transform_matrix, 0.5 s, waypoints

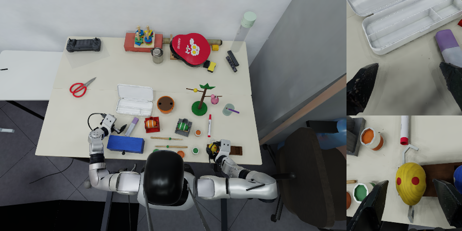R 187 -211 33, 58 25 -77, 0 -95 -32, 62. L 312 299 36, 71 -40 -58, -53 -84 -7, 83. Camera -5 -18 1004, 35 2 -94, 6 -100 0
right matrix: 0.812 -0.005 0.584 0.187 -0.188 -0.949 0.254 -0.211 0.553 -0.316 -0.771 0.033; gripper: 0.062
left matrix: 0.465 -0.534 0.706 0.312 -0.361 -0.843 -0.399 0.299 0.808 -0.069 -0.585 0.036; gripper: 0.083

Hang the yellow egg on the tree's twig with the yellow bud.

right matrix: 0.813 -0.012 0.583 0.194 -0.190 -0.950 0.246 -0.209 0.551 -0.311 -0.774 0.030; gripper: 0.005
left matrix: 0.465 -0.534 0.706 0.312 -0.360 -0.843 -0.400 0.299 0.809 -0.069 -0.584 0.036
